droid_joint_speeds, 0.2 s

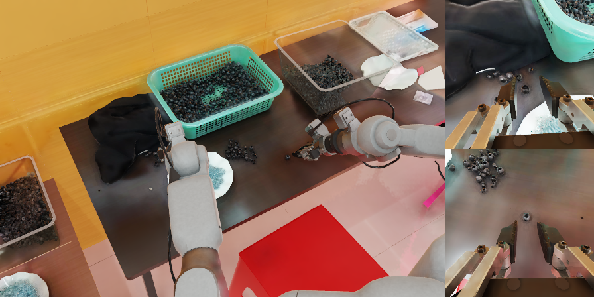R joints -8 58 -31 110 111 -38 75, 565 -18 60, 63 17 -76, 25 -97 -1, 28. L joints -4 -43 37 -72 -82 38 -13, 768 302 58, 73 -13 -67, -17 -99 1, 28. Camera -50 591 1031, 57 -33 -75, -50 -87 0

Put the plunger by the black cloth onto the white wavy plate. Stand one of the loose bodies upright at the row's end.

[0.37, 0.10, -0.22, -0.34, 0.45, 0.01, 0.07, 0.73, -0.16, -0.19, 0.25, 0.21, -0.20, -0.12, -0.18, 0.73]
